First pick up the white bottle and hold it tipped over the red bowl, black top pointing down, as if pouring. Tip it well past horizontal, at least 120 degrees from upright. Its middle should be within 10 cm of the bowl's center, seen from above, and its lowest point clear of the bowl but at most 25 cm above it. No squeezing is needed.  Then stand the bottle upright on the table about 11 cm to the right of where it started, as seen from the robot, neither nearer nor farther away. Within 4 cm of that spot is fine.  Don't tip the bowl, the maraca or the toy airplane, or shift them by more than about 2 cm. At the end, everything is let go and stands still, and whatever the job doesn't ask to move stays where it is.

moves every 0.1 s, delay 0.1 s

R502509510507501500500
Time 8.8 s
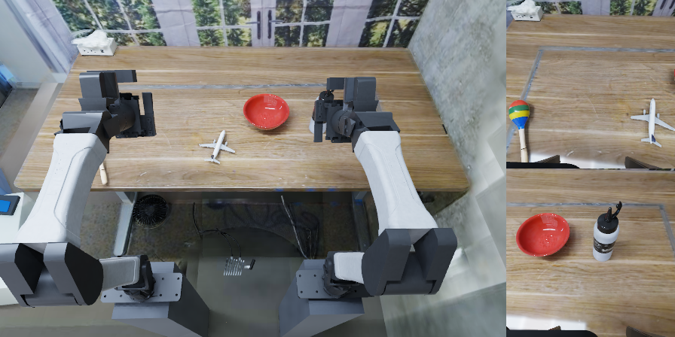C556 R552653383496570571600500506073 L426647380496564577600499505073

R504518521513501500500
R506536520511502500500
R507554515504502500500
R508554512501502500500
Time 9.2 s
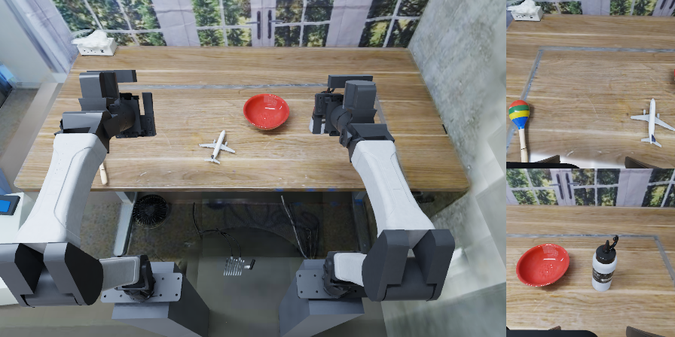C556 R552652394496551586600500505073 L426647380496564577600499505073

R508555515501502500500
R508559518502502500500
R507560515500502500500
R507563512499502500500
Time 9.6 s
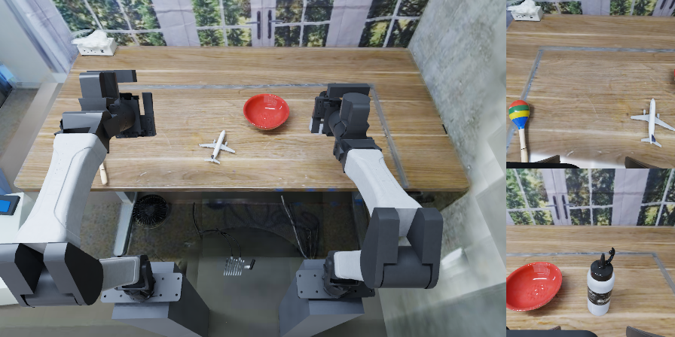C556 R554659404497536593600500503073 L426647380496564577600499505073

R507559512500502500500
R507556509499502500500
R506554503496501500500
R505549500496501500500
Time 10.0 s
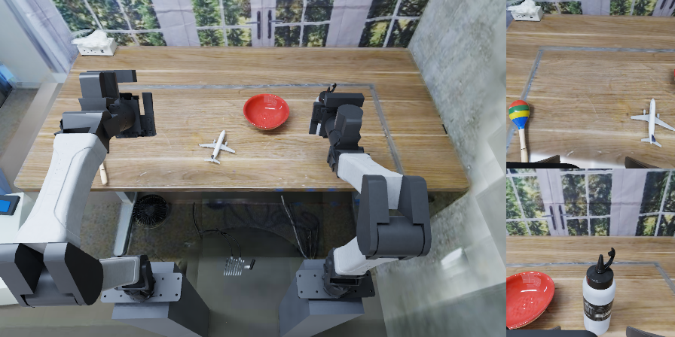C556 R555667412498525597600500502073 L426647380496564577600499505073

R504544499496501500500
R504543498496501500500
R504542496495501500500
R504541494494501501500
